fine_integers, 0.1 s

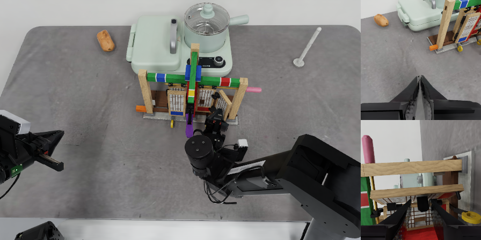R 353 -103 100, 95 -28 -16, -14 7 -99, 27. L 236 285 202, 75 -34 -57, -41 -91 0, 0. Camera -2 -1 702, 49 1 -87, 1 -100 0
35344,-10306,9986,-11306,15598,-13053,2675,23575,28494,20206,25600,-5464,13459,0

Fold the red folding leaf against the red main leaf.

34588,-10119,9936,-11452,15614,-13182,2678,23566,28491,20194,25607,-5484,13438,0
